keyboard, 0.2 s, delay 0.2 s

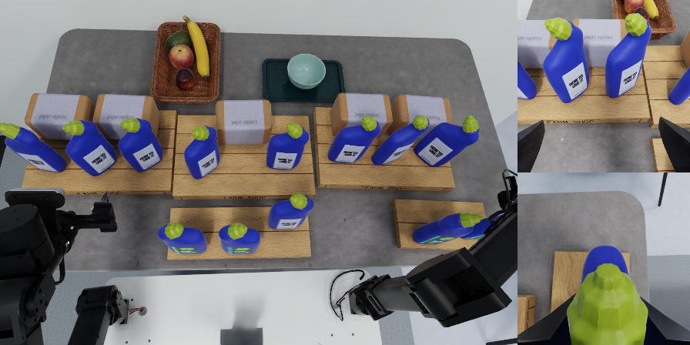R 623 740 187, 47 88 5, 0 5 -100, 37. L -300 639 194, -2 62 78, 100 1 2, 87. Camera 932, 5 93 37, 100 -6 0

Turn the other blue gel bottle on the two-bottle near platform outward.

R> a1 s1 x37
